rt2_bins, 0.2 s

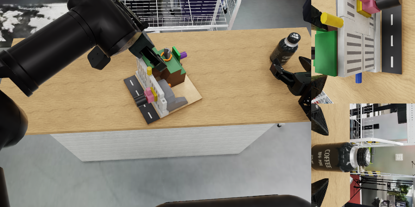R 637 -440 155, 97 0 -26, 0 -100 0, 84. L 608 19 215, 21 -45 -87, 91 42 0, 79. Camera 136 55 827, 45 -2 -89, -5 -100 0

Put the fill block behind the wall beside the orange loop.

0 140 127 125 128 128 128 28 128 130 131 128 128 128 24
